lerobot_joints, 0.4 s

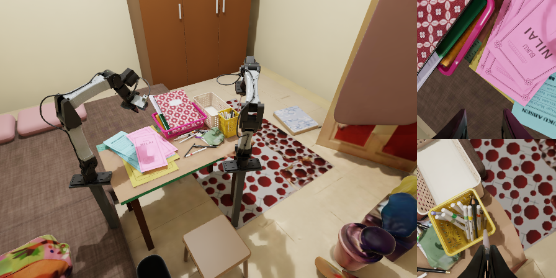R joints -11 67 88 -78 -7 -4, 254 -432 298, 55 1 -83, -7 -100 -6, 5. L joints -49 91 101 -75 -4 72, 246 140 255, 33 -26 -91, -79 45 -41, 29. Camera -866 -114 951, 76 -9 -65, -12 -99 0
{"right_j1.pos": -11.3, "right_j2.pos": 67.3, "right_j3.pos": 88.1, "right_j4.pos": -78.0, "right_j5.pos": -6.8, "right_j6.pos": -4.3, "right_grip.pos": 5, "left_j1.pos": -48.7, "left_j2.pos": 91.1, "left_j3.pos": 100.5, "left_j4.pos": -75.1, "left_j5.pos": -4.5, "left_j6.pos": 72.3, "left_grip.pos": 30}

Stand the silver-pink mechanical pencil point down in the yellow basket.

{"right_j1.pos": -8.2, "right_j2.pos": 64.3, "right_j3.pos": 72.7, "right_j4.pos": -67.2, "right_j5.pos": -3.2, "right_j6.pos": -1.8, "right_grip.pos": 1, "left_j1.pos": -48.7, "left_j2.pos": 91.1, "left_j3.pos": 100.5, "left_j4.pos": -75.0, "left_j5.pos": -4.5, "left_j6.pos": 72.3, "left_grip.pos": 30}
